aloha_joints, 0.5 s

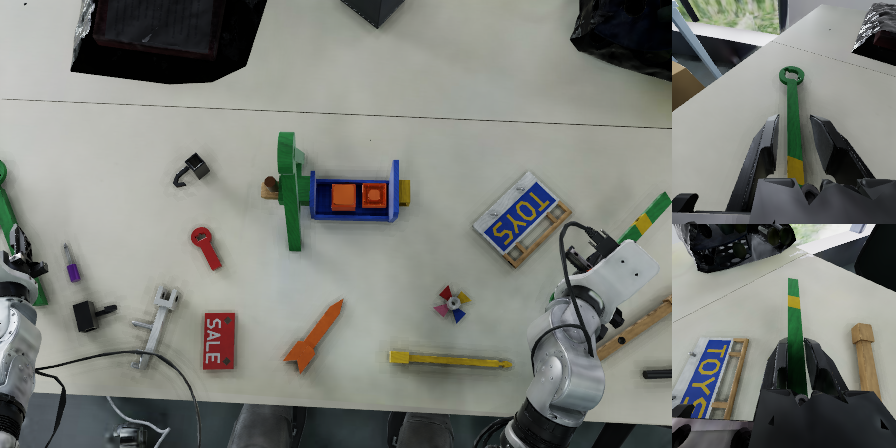R joints -21 -10 -24 -18 28 58 -38, 328 -316 44, 66 -55 -52, -64 -77 0, 16. L joints 1 80 -22 20 -97 -6 11, 283 461 45, 74 45 -49, 53 -85 1, 32. Camera 145 19 834, 24 2 -97, 10 -100 0
[0.013, 1.391, -0.388, 0.347, -1.684, -0.098, 0.184, 0.39, -0.358, -0.179, -0.426, -0.308, 0.486, 1.010, -0.670, 0.19]

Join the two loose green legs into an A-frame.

[-0.187, 1.259, -0.466, 0.582, -1.565, -0.043, 0.098, 0.41, -0.358, -0.179, -0.426, -0.308, 0.486, 1.010, -0.670, 0.00]
